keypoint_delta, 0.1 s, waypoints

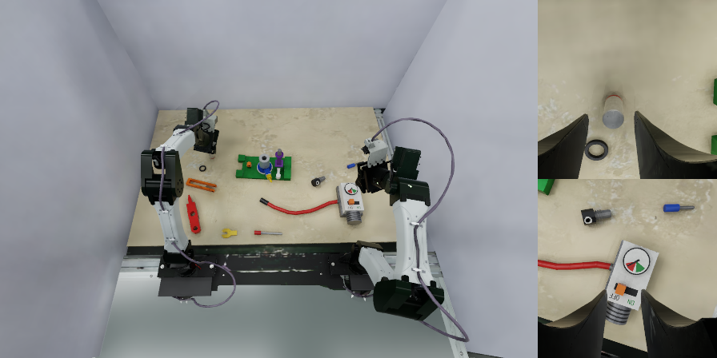R 308 750 407, -25 70 67, 93 -1 36, 31. L -266 914 646, 14 86 49, 97 -2 -24, 44. Camera 966, -1 88 48, 100 1 0

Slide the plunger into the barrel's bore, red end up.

R500500500504501503496500499 L500509501496502499504502497
